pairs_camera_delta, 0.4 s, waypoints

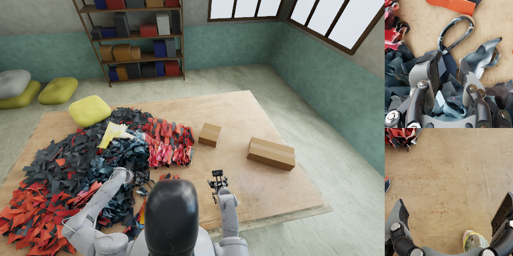R 172 367 1168, -12 -23 96, 99 -10 10, 121. L -373 401 1238, 37 38 85, 6 90 -43, 23. Camera 1324, 1 -66 -75

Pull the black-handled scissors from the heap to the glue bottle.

L: position x=+9 y=+17 z=+29 rotation rx=-3.3 ry=+4.0 rz=+25.2 grip=-1
